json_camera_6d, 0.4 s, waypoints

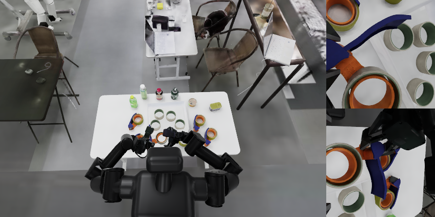R 13 211 1345, -63 17 76, 15 -93 33, 106. L -97 254 1390, 21 8 97, 90 36 -23, 44. Camera 1474, -2 -49 -87
{"right": {"position": [0.013, 0.211, 1.345], "rotation": [-0.762, -0.318, -0.565, 0.145, -0.933, 0.329], "gripper": 0.106}, "left": {"position": [-0.097, 0.254, 1.390], "rotation": [0.370, -0.929, -0.004, 0.904, 0.361, -0.228], "gripper": 0.044}}

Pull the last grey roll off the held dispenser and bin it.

{"right": {"position": [0.007, 0.215, 1.356], "rotation": [-0.777, -0.294, -0.557, 0.119, -0.937, 0.329], "gripper": 0.107}, "left": {"position": [-0.082, 0.259, 1.390], "rotation": [0.388, -0.921, -0.019, 0.906, 0.386, -0.172], "gripper": 0.000}}
